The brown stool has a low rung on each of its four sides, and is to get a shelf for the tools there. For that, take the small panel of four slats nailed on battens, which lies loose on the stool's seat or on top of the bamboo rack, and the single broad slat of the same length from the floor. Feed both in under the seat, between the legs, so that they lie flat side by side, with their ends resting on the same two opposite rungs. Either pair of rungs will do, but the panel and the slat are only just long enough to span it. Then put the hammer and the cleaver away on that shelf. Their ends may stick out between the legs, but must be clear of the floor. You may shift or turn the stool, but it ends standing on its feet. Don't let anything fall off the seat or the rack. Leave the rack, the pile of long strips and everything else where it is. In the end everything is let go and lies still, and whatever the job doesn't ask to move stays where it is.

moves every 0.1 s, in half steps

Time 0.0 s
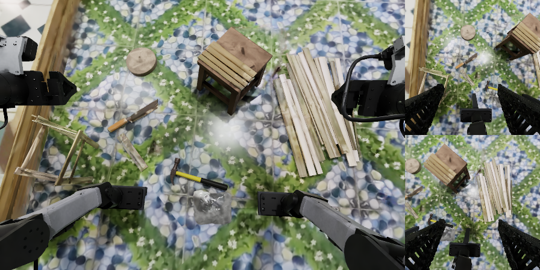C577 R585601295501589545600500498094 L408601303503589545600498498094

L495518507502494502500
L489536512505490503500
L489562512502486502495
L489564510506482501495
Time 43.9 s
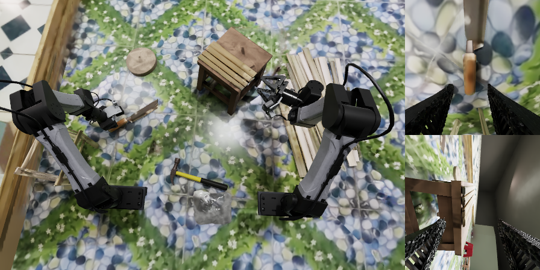C577 R555676344417512554489401505094 L376733321508600504556499417061

R497516496492500503500
R500506498
hold
hold
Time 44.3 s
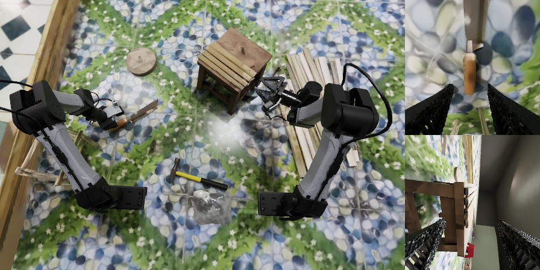C577 R555678344416512553490401507094 L376733321508600504556499417061

R493516511
R487530522498504500500
R472546532
R469548537500506500500
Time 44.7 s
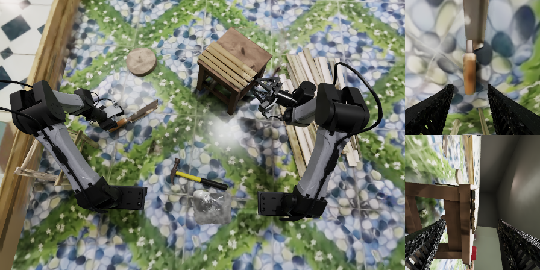C577 R551684346415513551491401509094 L376733321508600504556499417061

R478532533502508500500
R488524532504510499500
R494516531506510499500
R494518531506510497500
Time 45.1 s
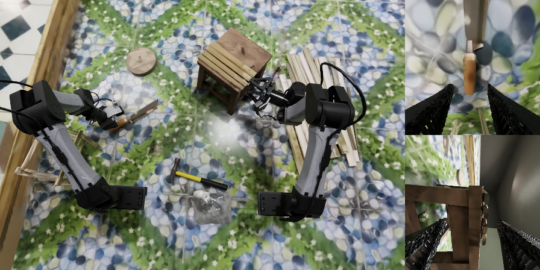C577 R547689349415512551491401509094 L376733321508600504556499417061

R493518525504510497500
R495514523504508497500
R499514520504508497500
R501512520504508499500
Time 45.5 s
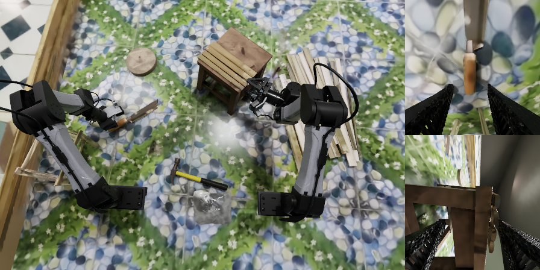C577 R545692350415513551491401509094 L376733321508600504556499417061

R500514518502506500500
R502512516504506499500
R504512512504506497500
R505512507502506498500
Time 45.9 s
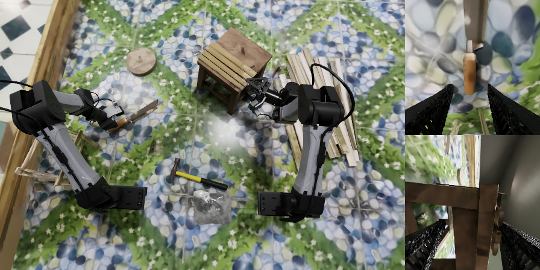C577 R544693351415512551491401507094 L376733321508600504556499417061

R505512505500506498500
R505512505498506498500
R505512505498506498500
R505512505498506498500
R505512505498506498500
R505510503
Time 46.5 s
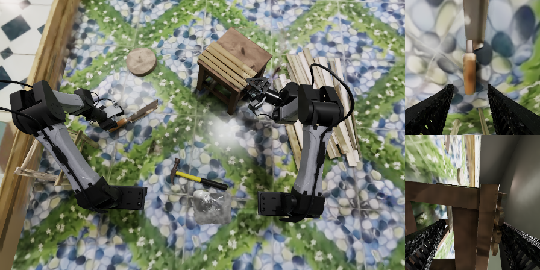C577 R544693352415511551491401506094 L376733321508600504556499417061

R505510503
R505510503
R505510503
R504510501
R508510497
R511512492
R514510484
R519512475
R520512467
